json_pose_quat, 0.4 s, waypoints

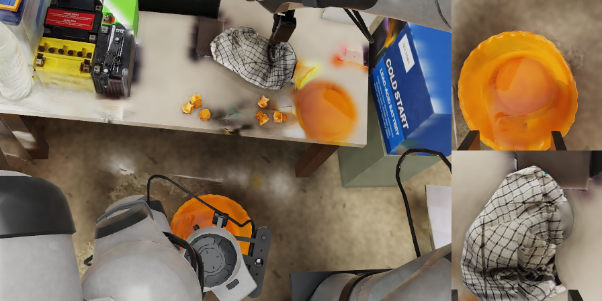R 538 -226 493, 6 1 -100, 99 -10 6, 80. L 140 -116 276, 19 -14 -97, -95 23 -22, 56. Camera -3 1 1234, 34 -15 -93, -5 -99 14
{"right": {"position": [0.538, -0.226, 0.493], "rotation": [0.016, 0.742, 0.670, 0.029], "gripper": 0.080}, "left": {"position": [0.140, -0.116, 0.276], "rotation": [0.031, -0.610, 0.783, -0.113], "gripper": 0.056}}

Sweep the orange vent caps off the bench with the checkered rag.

{"right": {"position": [0.541, -0.222, 0.466], "rotation": [0.039, 0.743, 0.668, 0.034], "gripper": 0.076}, "left": {"position": [0.090, -0.102, 0.117], "rotation": [0.107, -0.591, 0.787, -0.141]}}
